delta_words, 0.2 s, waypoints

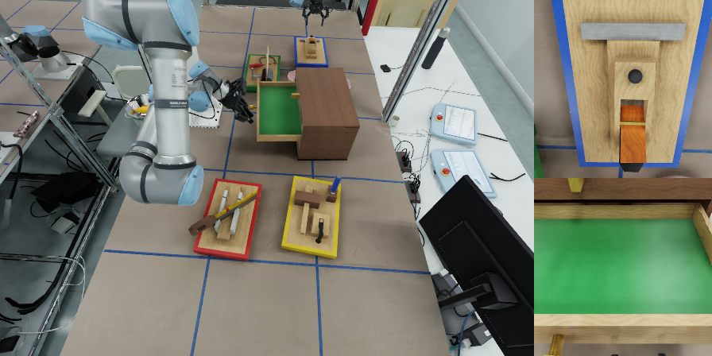R -62 860 929, 62 79 1, 2 0 -100, 37. L 290 812 1668, -2 90 -44, 100 0 -3, 87. Camera 1006, 1 82 57, 100 -1 0

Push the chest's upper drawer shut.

R right 12 away 1 close 1 L right 0 tipaway 0 open 1
